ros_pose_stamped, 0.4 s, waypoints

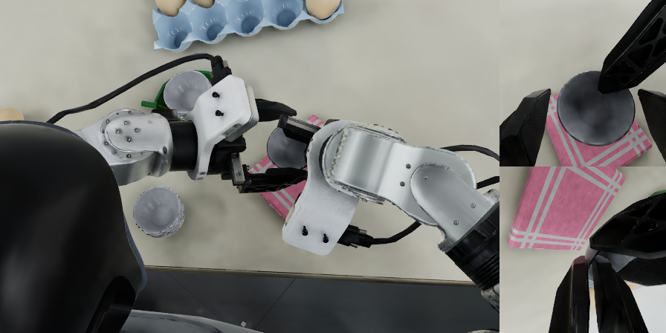R 264 -69 78, 40 42 -81, 15 85 51, 4. L 267 -46 87, 27 -82 -51, -95 -32 1, 67. Camera -17 -195 727, 36 27 -89, 12 -96 -24
right_pose: {position: {x: 0.2640, y: -0.0690, z: 0.0780}, orientation: {x: 0.126, y: 0.944, z: 0.246, w: 0.182}}
right_gripper: {position: 0.0040}
left_pose: {position: {x: 0.2670, y: -0.0459, z: 0.0866}, orientation: {x: 0.707, y: -0.503, z: 0.402, w: 0.292}}
left_gripper: {position: 0.0674}

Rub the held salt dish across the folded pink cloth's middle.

right_pose: {position: {x: 0.2626, y: -0.0690, z: 0.0509}, orientation: {x: 0.126, y: 0.944, z: 0.247, w: 0.181}}
right_gripper: {position: 0.0000}
left_pose: {position: {x: 0.2615, y: -0.0290, z: 0.0983}, orientation: {x: 0.710, y: -0.503, z: 0.400, w: 0.289}}
left_gripper: {position: 0.0681}
